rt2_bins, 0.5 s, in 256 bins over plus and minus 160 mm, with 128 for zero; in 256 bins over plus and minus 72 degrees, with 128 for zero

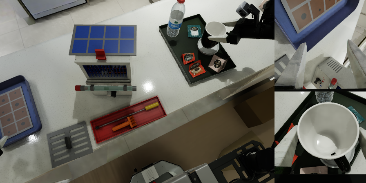R 499 -477 139, 74 43 -52, 49 -87 -4, 88. L 461 438 122, 68 -24 -69, 71 -2 71, 56. Camera 174 48 717, 34 -16 -93, -42 -91 0

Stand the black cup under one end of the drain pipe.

0 118 176 134 131 131 144 107 124 103 142 137 123 112 0
